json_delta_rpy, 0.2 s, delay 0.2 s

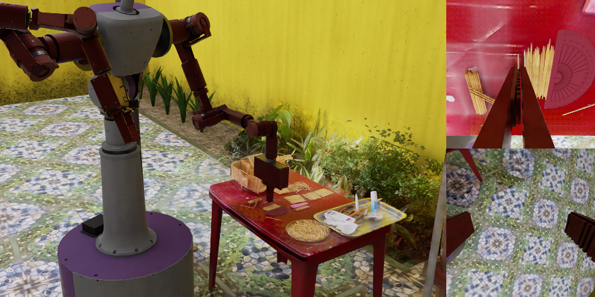R 509 -404 477, 48 1 -88, 56 -77 29, 92. L 515 298 28, 0 0 -100, 93 -36 0, 0. Base. Camera 1404 -1231 881, -55 76 -34, 81 59 0

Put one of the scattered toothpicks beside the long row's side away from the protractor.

{"left": {"position": {"x": -0.2, "y": -0.3, "z": -0.1}}}
